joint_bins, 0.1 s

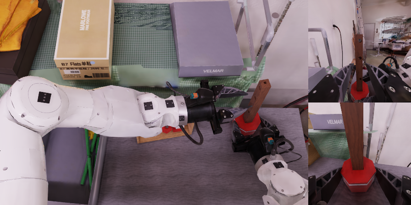R joints -98 -18 49 -112 59 -14 -26, 423 -270 -66, 91 16 -38, 18 -98 0, 72. L joints -1 -79 43 -85 -95 -39 -8, 418 -224 82, 18 -98 -5, -98 -18 0, 40. Camera 24 3 876, 44 0 -90, 1 -100 0

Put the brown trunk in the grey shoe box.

128 128 128 128 128 128 128 89 128 128 128 127 128 128 128 115
